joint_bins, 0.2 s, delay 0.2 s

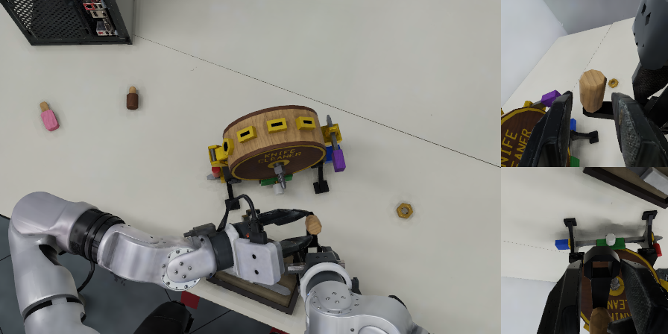R joints -88 -75 66 -38 -34 -34 60, 255 -73 152, 51 24 -82, -43 90 0, 26. L joints -68 55 -55 -48 -62 42 29, 273 -46 198, 63 -74 -24, -73 -45 -51, 30. Camera 105 -38 942, 28 11 -95, 37 -93 0

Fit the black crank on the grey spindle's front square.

128 128 128 128 128 128 128 0 135 146 136 115 123 122 126 94
